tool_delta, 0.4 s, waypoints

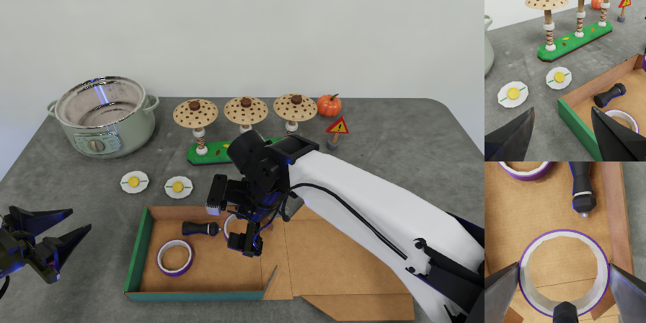R -1 509 259, -29 96 5, 17 0 99, 76. L -282 419 224, 52 42 75, 82 0 -57, 49. Camera 605, 0 76 65, 100 0 0

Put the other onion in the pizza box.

R522473506506501483494 L500500500500500500501
